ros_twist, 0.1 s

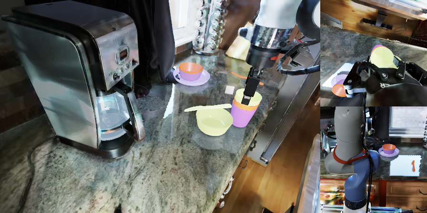R 358 5 111, 0 0 -100, -21 98 0, 83. Camera 257 546 422, 53 -60 -60, -75 -66 1

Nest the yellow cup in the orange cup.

twist: {linear: {x: 0.005, y: -0.003, z: 0.000}, angular: {x: -0.01, y: 0.00, z: -0.04}}
gripper: {position: 0.088}
